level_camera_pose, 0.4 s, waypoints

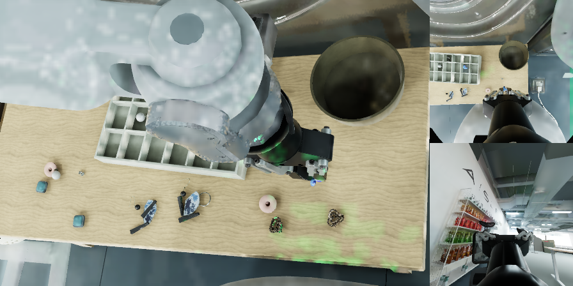R 663 8 -283, 89 -44 12, 8 -11 -99, 98. L -174 653 205, 0 100 -1, 99 -1 -16, 13. Camera 933, -39 85 34, 91 42 0
R666502179589456512508489401098 L457663301500600499599499484013

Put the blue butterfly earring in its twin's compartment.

L420663323500600500598500479007
